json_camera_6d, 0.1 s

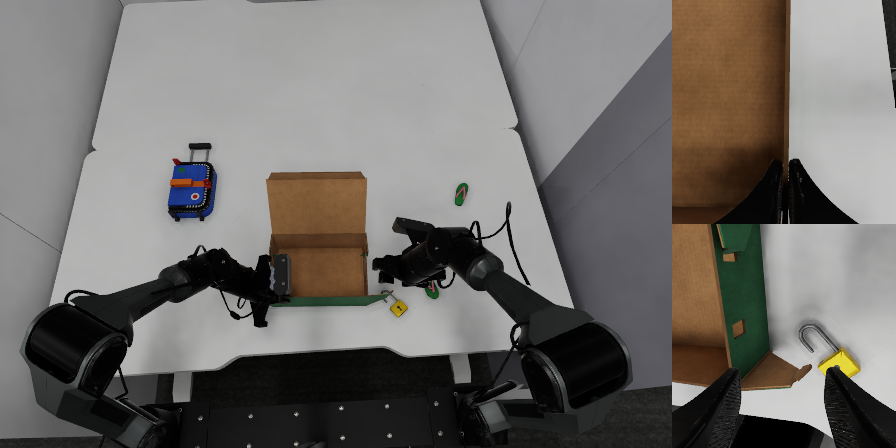R 119 112 866, -30 37 88, 95 19 25, 45. L -111 158 896, 49 38 79, 1 90 -44, 3. Camera 939, -1 -44 -90
{"right": {"position": [0.119, 0.112, 0.866], "rotation": [0.076, -0.912, 0.404, 0.951, 0.188, 0.246], "gripper": 0.045}, "left": {"position": [-0.111, 0.158, 0.896], "rotation": [0.873, -0.220, -0.436, 0.009, 0.900, -0.436], "gripper": 0.003}}

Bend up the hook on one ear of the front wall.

{"right": {"position": [0.121, 0.128, 0.856], "rotation": [0.091, -0.898, 0.430, 0.947, 0.212, 0.242], "gripper": 0.045}, "left": {"position": [-0.111, 0.163, 0.899], "rotation": [0.874, -0.226, -0.430, 0.013, 0.895, -0.445], "gripper": 0.000}}
